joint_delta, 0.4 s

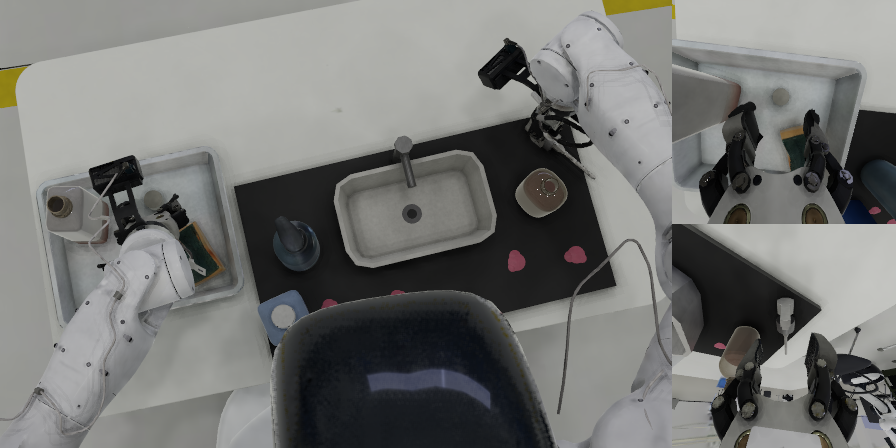R joints -26 -49 17 -58 -26 -17 80, 448 -368 82, -12 -8 -99, 59 -81 0, 63. L joints 73 -51 -48 -100 42 47 -41, 419 266 66, 53 10 -84, 18 -98 0, 61. Camera 160 20 1348, 15 -2 -99, -16 -99 0

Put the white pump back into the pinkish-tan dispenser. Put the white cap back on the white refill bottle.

R487464487567479483455486 L481460499587497452529485
